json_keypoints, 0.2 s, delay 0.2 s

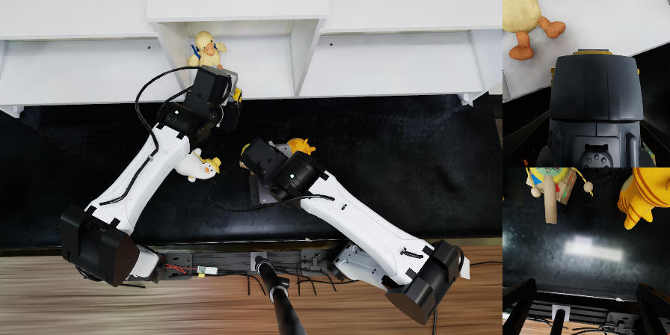R 183 -80 143, 12 0 -99, 8 -100 1, 91. L 394 46 165, 54 -24 -81, -37 -93 3, 60. Camera 53 -1 870, 25 -2 -97, -3 -100 2
{"right": {"points": [168.1, -80.1, 262.4, 178.0, -24.9, 142.6, 187.1, -135.9, 144.0]}, "left": {"points": [329.9, 75.5, 262.0, 379.3, 9.3, 166.2, 409.2, 83.2, 163.7]}}

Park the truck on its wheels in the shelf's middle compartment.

{"right": {"points": [168.0, -80.0, 262.4, 177.9, -24.4, 142.7, 187.0, -135.9, 143.9]}, "left": {"points": [373.8, 9.2, 246.7, 438.0, -25.7, 149.5, 446.8, 12.8, 149.6]}}
